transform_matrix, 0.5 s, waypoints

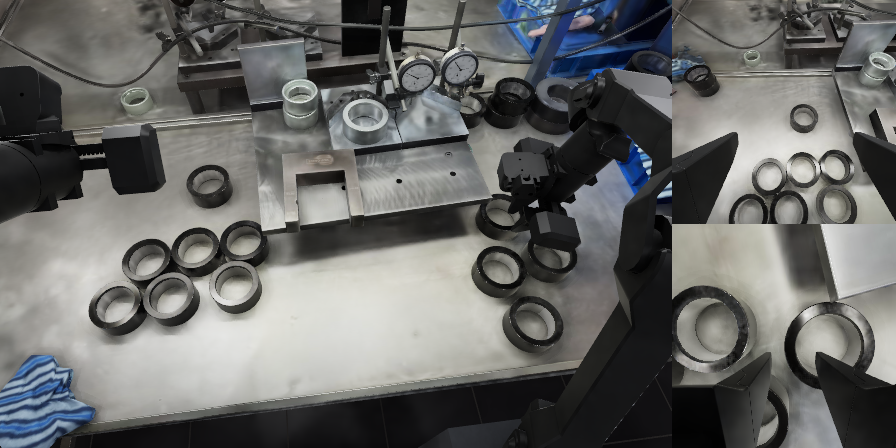R 350 -330 61, 1 26 -97, 98 -20 -4, 32. L 349 222 283, 76 -2 -65, -2 -100 1, 86. Camera 9 -8 632, 54 -5 -84, -11 -99 -1
right matrix: 0.208 0.978 0.015 0.350 0.944 -0.205 0.257 -0.330 0.255 -0.039 -0.966 0.061; gripper: 0.032
left matrix: 0.649 -0.018 0.761 0.349 -0.004 -1.000 -0.020 0.222 0.761 0.010 -0.649 0.283; gripper: 0.086

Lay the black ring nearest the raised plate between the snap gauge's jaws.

right matrix: 0.213 0.977 0.015 0.349 0.943 -0.210 0.258 -0.323 0.255 -0.041 -0.966 0.036; gripper: 0.033
left matrix: 0.648 -0.018 0.761 0.349 -0.004 -1.000 -0.020 0.222 0.762 0.010 -0.648 0.283
